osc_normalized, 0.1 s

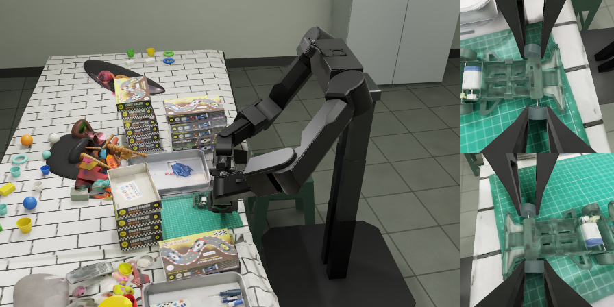R 413 135 15, 10 73 -67, 99 -15 -1, 20. L 417 217 17, -8 -60 -80, -99 13 0, 19. Camera 545 1630 1222, -9 -82 -56, -99 11 0

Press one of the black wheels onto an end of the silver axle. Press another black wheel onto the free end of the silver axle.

[-0.006, 0.004, 0.004, 0.000, 0.000, 0.000, 0.76, 0.000, 0.001, 0.003, 0.000, 0.000, 0.000, 0.85]
